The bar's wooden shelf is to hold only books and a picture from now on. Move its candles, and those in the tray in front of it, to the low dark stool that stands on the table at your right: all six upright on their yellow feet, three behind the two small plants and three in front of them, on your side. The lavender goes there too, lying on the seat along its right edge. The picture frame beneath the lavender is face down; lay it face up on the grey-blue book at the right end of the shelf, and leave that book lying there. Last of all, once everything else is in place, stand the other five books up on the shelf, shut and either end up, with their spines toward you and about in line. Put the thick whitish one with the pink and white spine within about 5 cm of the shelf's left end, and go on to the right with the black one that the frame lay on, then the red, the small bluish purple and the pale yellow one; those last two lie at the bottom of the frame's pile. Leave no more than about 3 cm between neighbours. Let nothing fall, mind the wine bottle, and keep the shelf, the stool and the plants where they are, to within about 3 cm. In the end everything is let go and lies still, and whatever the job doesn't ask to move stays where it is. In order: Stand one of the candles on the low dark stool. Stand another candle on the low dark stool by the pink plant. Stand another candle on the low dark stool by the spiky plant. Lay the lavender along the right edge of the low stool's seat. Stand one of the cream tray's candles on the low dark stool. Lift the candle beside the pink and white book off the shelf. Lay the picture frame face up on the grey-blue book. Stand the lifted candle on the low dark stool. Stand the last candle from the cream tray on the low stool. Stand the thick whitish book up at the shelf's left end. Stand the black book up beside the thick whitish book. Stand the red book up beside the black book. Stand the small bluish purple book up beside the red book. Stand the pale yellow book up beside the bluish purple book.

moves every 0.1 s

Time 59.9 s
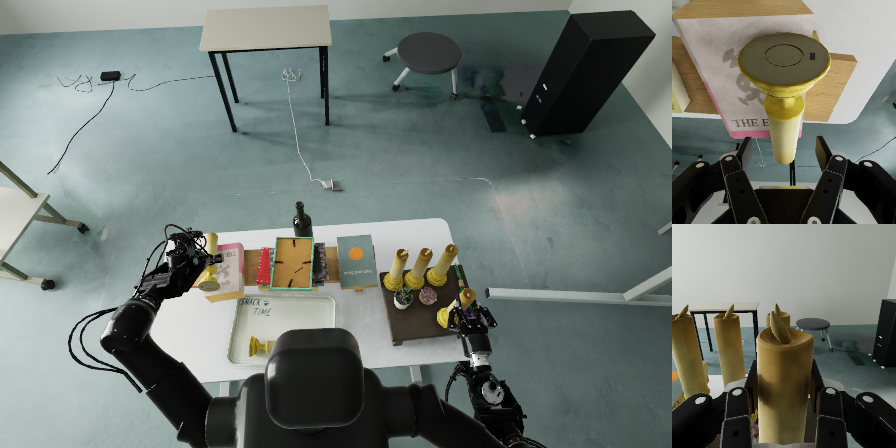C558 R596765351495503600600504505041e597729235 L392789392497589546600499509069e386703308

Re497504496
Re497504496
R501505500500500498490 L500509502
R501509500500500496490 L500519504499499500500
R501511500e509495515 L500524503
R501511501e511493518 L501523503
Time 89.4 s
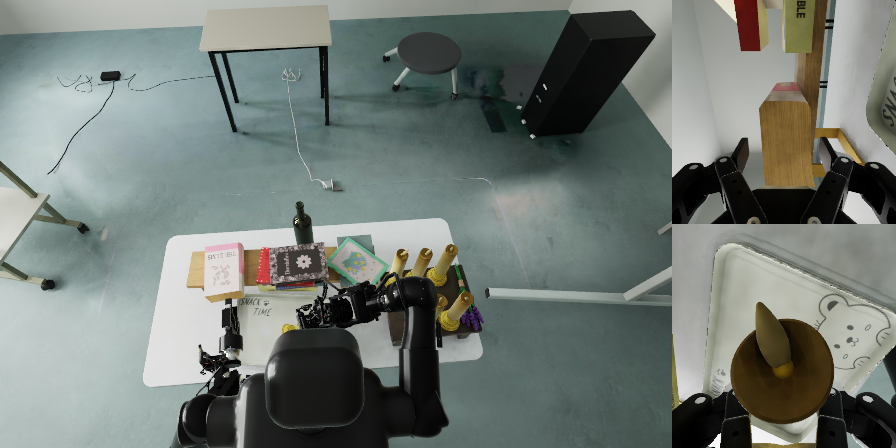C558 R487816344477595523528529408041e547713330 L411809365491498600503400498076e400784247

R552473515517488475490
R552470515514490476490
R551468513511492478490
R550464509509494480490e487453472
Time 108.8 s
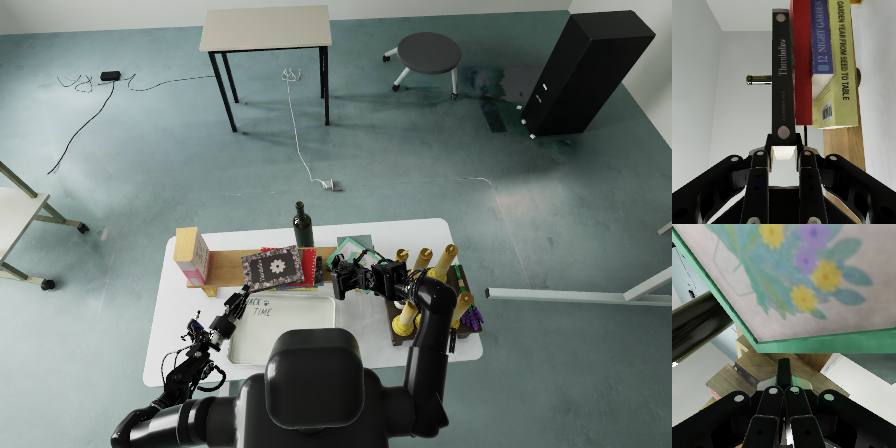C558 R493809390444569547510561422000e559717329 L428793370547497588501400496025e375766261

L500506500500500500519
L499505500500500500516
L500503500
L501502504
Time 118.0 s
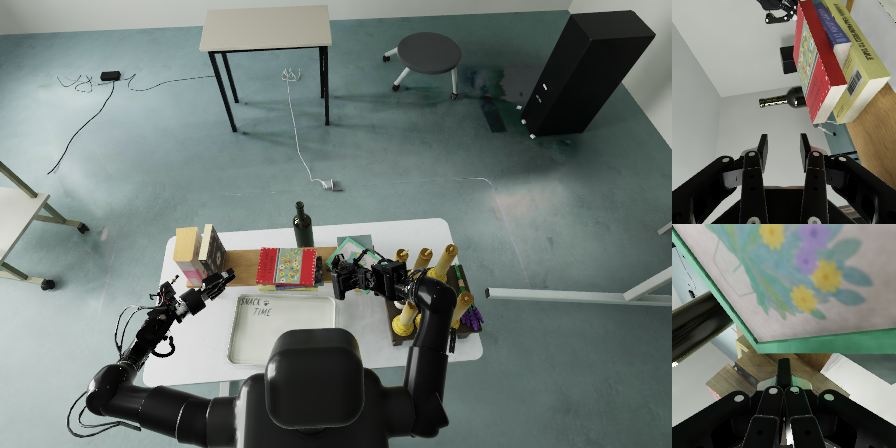C558 R493809390444569547510562422000e559717329 L419780377575503566512401491038e367743282

L517539495500498484500
L515546491498497487500
L513540490498497492500
L510533491498497495500
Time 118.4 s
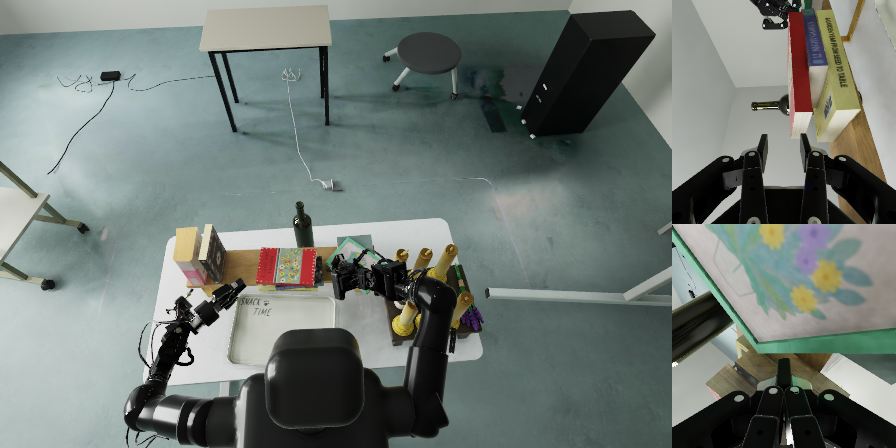C558 R493809390444569547510562422000e559717329 L424795374574494567500400491038e377769276

L506522494498498498500
L504515496
L501507498
hold
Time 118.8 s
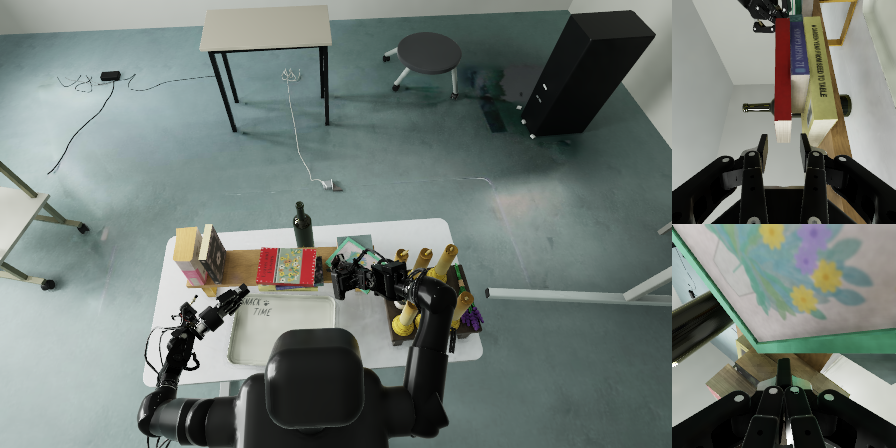C558 R493809390444569547510562422000e559717329 L425800372573494568499400492038e383775274

Le496496500
Le495496501
Le495495501
L506499508500500501500
L513498514
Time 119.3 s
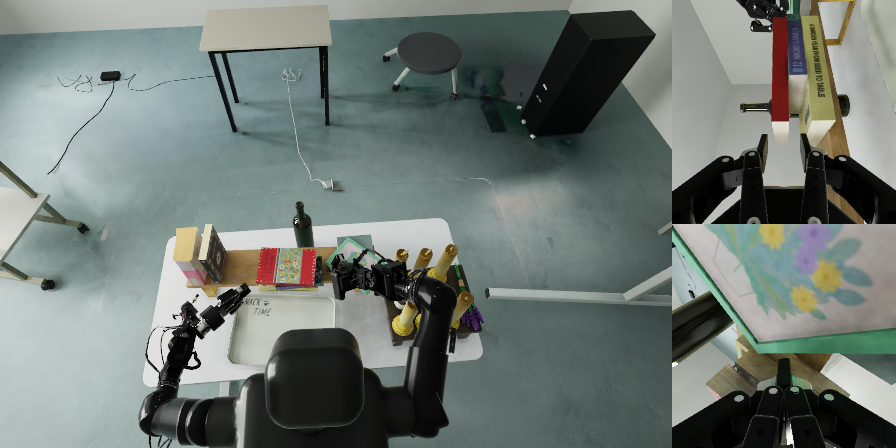C558 R493809390444569547510562422000e559717329 L427801374573495569500400493038e384776275

L517496518
L518497517
L518498516
L517498516
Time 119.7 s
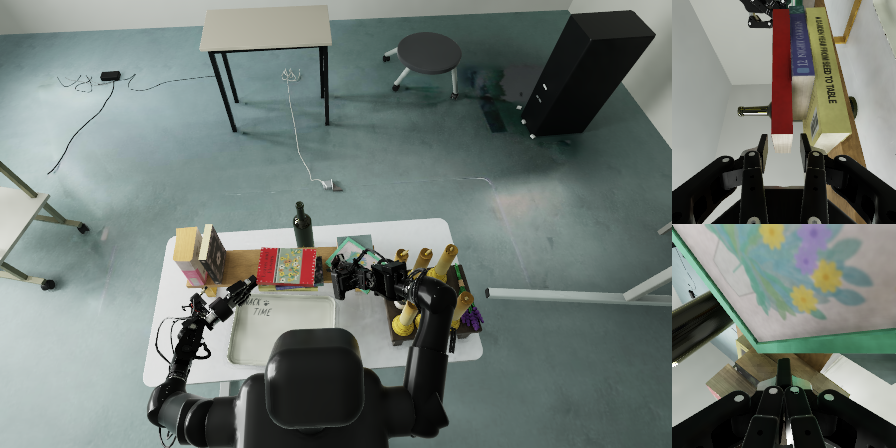C558 R493809390444569547510562422000e559717329 L433800381573495569500400493038e387778280

L513498513
L510498509
L506499505500500500463
L503500502500500500463
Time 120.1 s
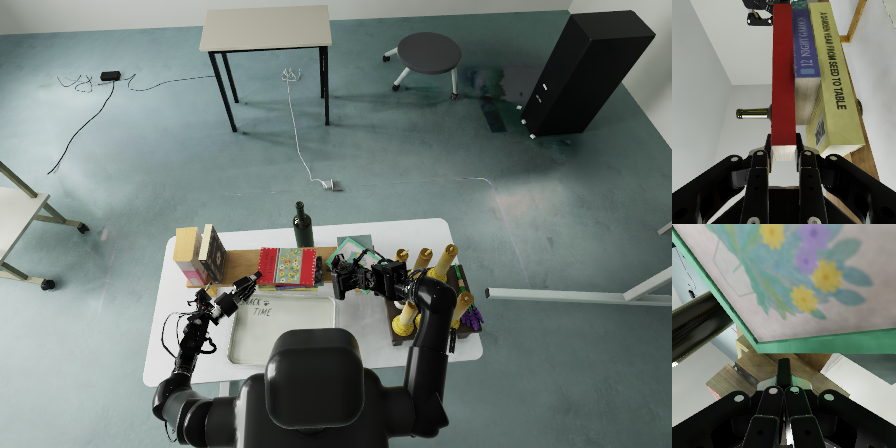C558 R493809390444569547510562422000e559717329 L436800384573495568499400493025e389778282

L501500501501500501476
L501500500501500501477
L500500500500500500477
L500500501500500500477
L501489500
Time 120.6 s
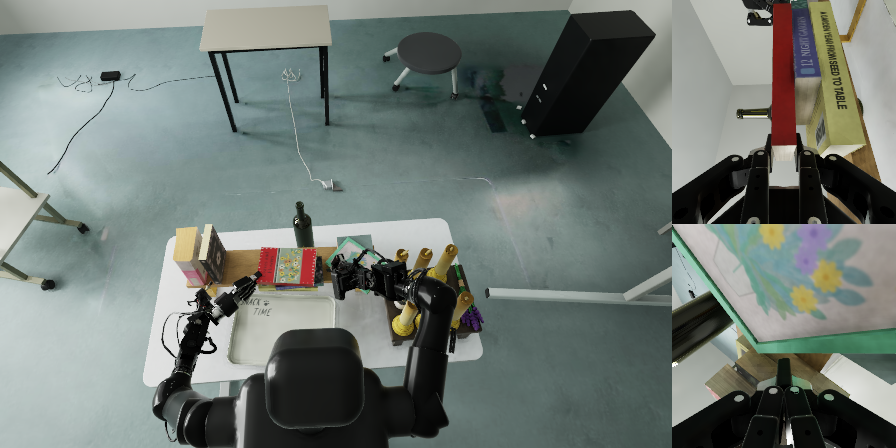C558 R493809390444569547510562422000e559717329 L436799384573495568500400493024e389778282

L501477500
L501468500499498503490
L502463500497497505490
L502454500497498509490
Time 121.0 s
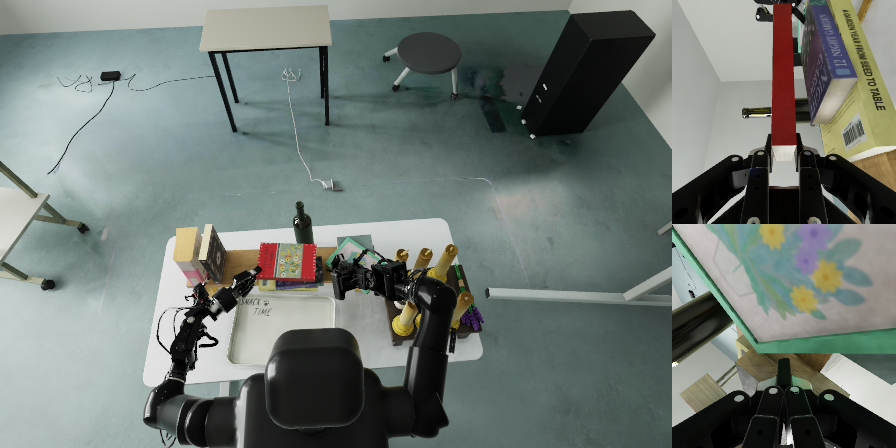C558 R493809390444569547510562422000e559717329 L437789384570504571507400499024e384775278

L499446502497498514490
L493444507498499520490e468460513
L490446510499501524490e469451524
L485453513502502526490
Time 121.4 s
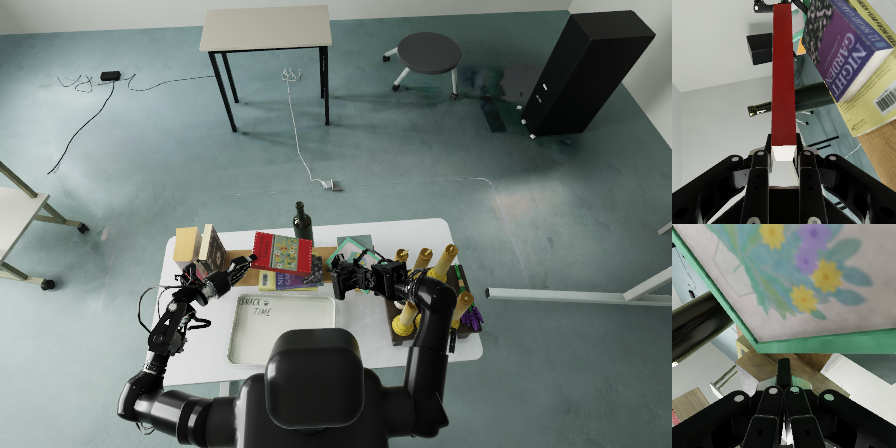C558 R493809390444569547510562422000e559717329 L435772387565529570535407506024e374761283

L483457515503502526490
L483465515503502526490e489451525
L482467516505502525490e493451523
L478470516506501526490
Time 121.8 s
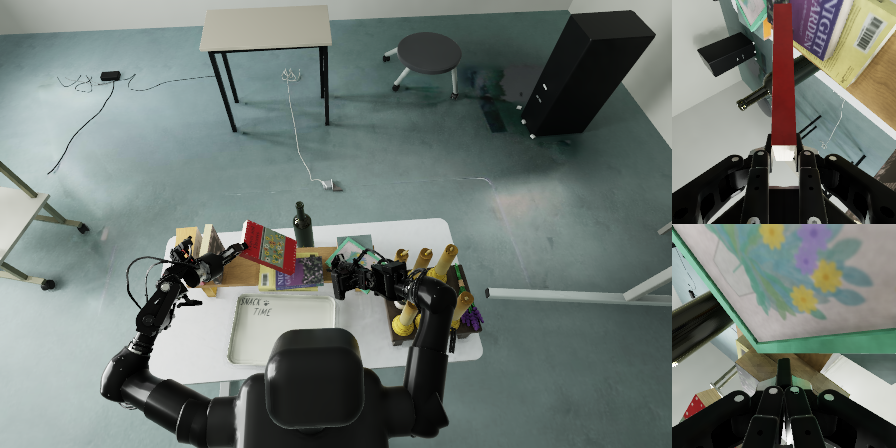C558 R493809390444569547510562422000e559717329 L427763392551551569568427504024e370743292

L479474515506501525490
L483480512506502524490
L480483511506501524490
L478487509506501524490
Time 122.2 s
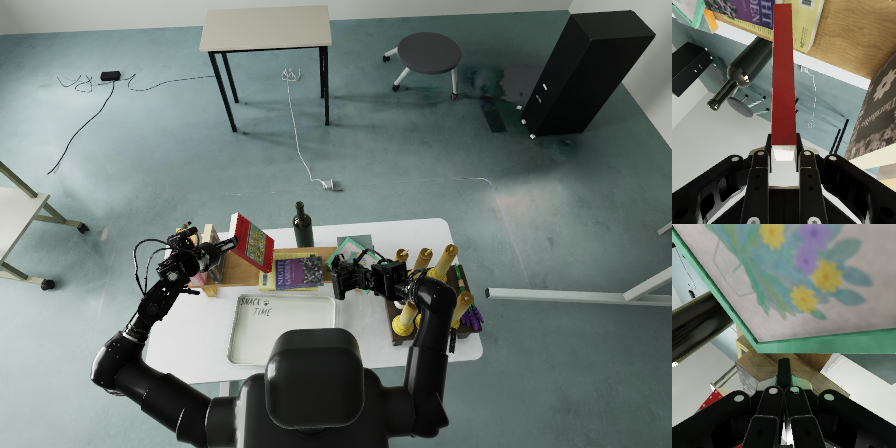C558 R493809390444569547510562422000e559717329 L419760396531564570590456500024e370730297

L478491507507502525490
L480497504506502523490
L482503501503503521490
L484504500502502517490
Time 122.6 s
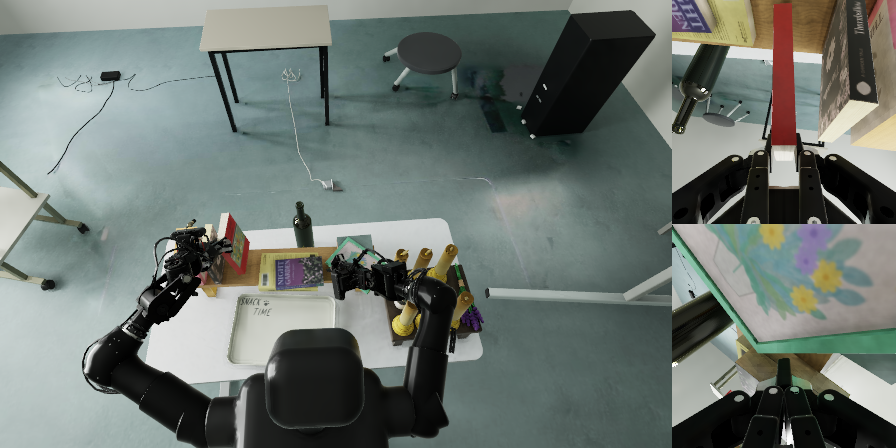C558 R493809390444569547510562422000e559717329 L410763396511569572599488496024e371723297

L487504500502502513490
L492501500502502509490
L494501500501501506490
L498500500e500491498
